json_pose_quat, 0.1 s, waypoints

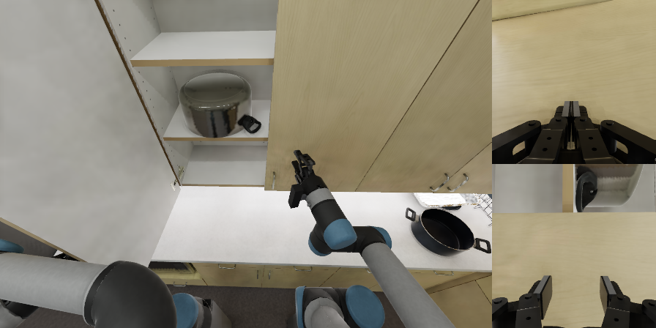R 396 -119 660, 98 19 0, 0 0 100, 45. L 128 508 615, 81 -58 -7, -2 -15 99, 1. Camera -83 62 1161, 68 0 -73, -3 -100 -2
{"right": {"position": [0.396, -0.119, 0.660], "rotation": [0.450, 0.450, 0.546, 0.545], "gripper": 0.045}, "left": {"position": [0.128, 0.508, 0.615], "rotation": [0.582, 0.672, 0.291, 0.354], "gripper": 0.001}}

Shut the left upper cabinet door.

{"right": {"position": [0.396, -0.118, 0.660]}, "left": {"position": [0.123, 0.471, 0.615], "rotation": [0.581, 0.670, 0.297, 0.354], "gripper": 0.000}}
